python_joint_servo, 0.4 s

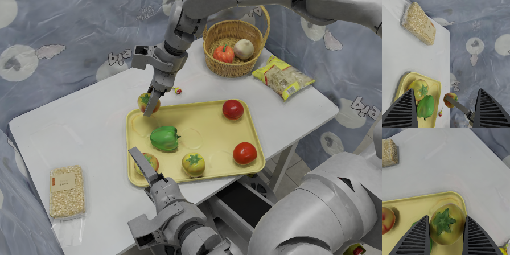R joints 12 -7 -106 -62 99 -59 3, 605 96 110, 21 29 -93, 81 -58 0, 70. L joints 154 -17 -12 -163 -97 22 25, 361 248 185, 93 -3 -38, 38 0 93, 119. Camera -46 379 906, 50 -34 -80, -56 -83 0
right.servo_j([0.204, -0.126, -1.851, -1.076, 1.732, -1.021, 0.059])
right.gripper.move(0.070)
left.servo_j([2.682, -0.302, -0.213, -2.839, -1.687, 0.376, 0.436])
left.gripper.move(0.119)

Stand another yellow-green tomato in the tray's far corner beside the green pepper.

right.servo_j([0.074, 0.013, -1.766, -0.850, 1.927, -1.044, -0.264])
right.gripper.move(0.066)
